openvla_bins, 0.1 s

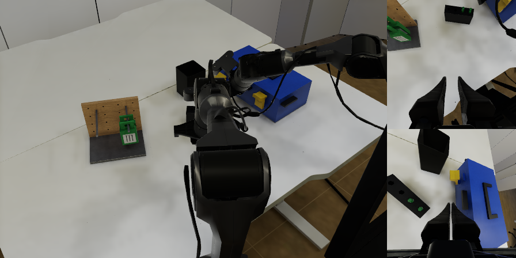R 130 -129 1152, -7 10 99, 72 -68 12, 0. L 27 32 892, -3 46 89, 100 -6 6, 23. Camera 803, 0 -73 -68

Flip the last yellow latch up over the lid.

116 119 141 133 124 128 0 128 128 128 128 128 128 61
